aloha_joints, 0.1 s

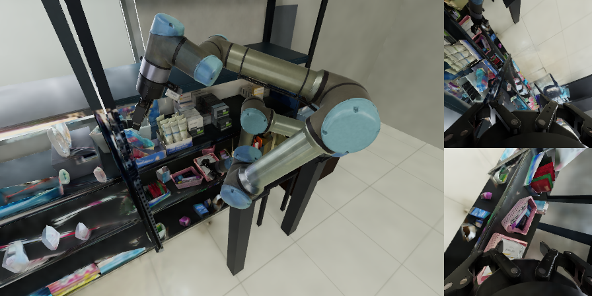R joints 141 -14 99 -218 -116 102, 409 262 -227, 72 20 -66, 55 41 73, 88. L joints 130 -126 113 -103 -83 -16, 155 621 409, 24 38 -89, -85 53 0, 88. Camera -482 711 785, 65 -42 -64, -54 -84 1
[2.268, -2.193, 1.969, -1.805, -1.446, -0.272, 1.00, 2.464, -0.244, 1.736, -3.806, -2.030, 1.787, 1.00]

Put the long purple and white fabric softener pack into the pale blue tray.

[2.268, -2.193, 1.969, -1.805, -1.446, -0.272, 1.00, 2.532, -0.038, 1.527, -4.004, -2.082, 1.995, 1.00]
